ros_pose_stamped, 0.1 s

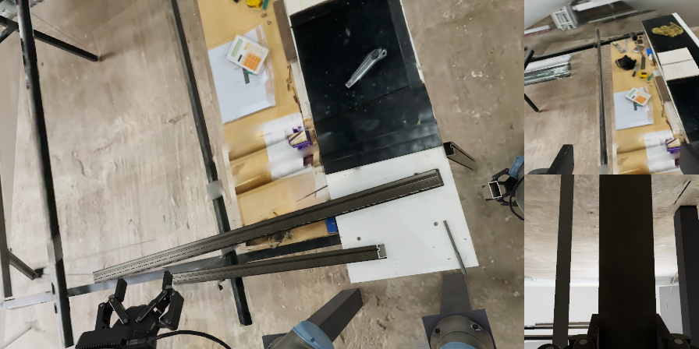R 376 -451 -451, 0 94 -33, -100 0 0, 44. L 357 209 654, 82 10 -56, -4 -97 -22, 88. Camera 370 -321 1269, 16 38 -91, -21 -89 -41
right_pose: {position: {x: 0.3757, y: -0.4513, z: -0.4508}, orientation: {x: -0.576, y: 0.577, z: 0.408, w: 0.410}}
right_gripper: {position: 0.0444}
left_pose: {position: {x: 0.3575, y: 0.2086, z: 0.6540}, orientation: {x: -0.882, y: 0.070, z: -0.458, w: 0.091}}
left_gripper: {position: 0.0876}

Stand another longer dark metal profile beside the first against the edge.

right_pose: {position: {x: 0.3775, y: -0.4504, z: -0.4494}, orientation: {x: -0.577, y: 0.577, z: 0.407, w: 0.410}}
right_gripper: {position: 0.0040}
left_pose: {position: {x: 0.3575, y: 0.2085, z: 0.6539}, orientation: {x: -0.882, y: 0.070, z: -0.457, w: 0.091}}
